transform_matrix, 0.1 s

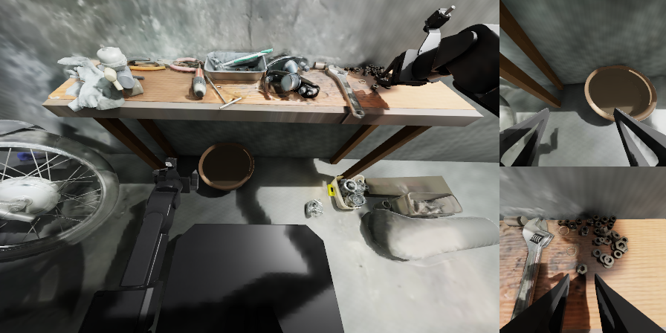R 658 -398 44, 70 -1 -71, -1 -100 0, 38. L 477 280 -233, 86 11 -51, 2 -98 -17, 99. Base. Camera 218 21 267, 50 -2 -87, 0 -100 3
right matrix: 0.711 -0.014 0.703 0.658 -0.010 -1.000 -0.010 -0.398 0.703 0.000 -0.711 0.044; gripper: 0.038
left matrix: 0.518 0.018 0.855 0.477 -0.140 -0.984 0.106 0.280 0.844 -0.175 -0.507 -0.233; gripper: 0.099
base: 0.000 0.000 0.000

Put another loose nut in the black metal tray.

right matrix: 0.708 -0.011 0.706 0.665 -0.010 -1.000 -0.005 -0.397 0.706 -0.004 -0.708 0.035; gripper: 0.039
left matrix: 0.518 0.017 0.855 0.477 -0.141 -0.984 0.105 0.280 0.844 -0.175 -0.507 -0.234
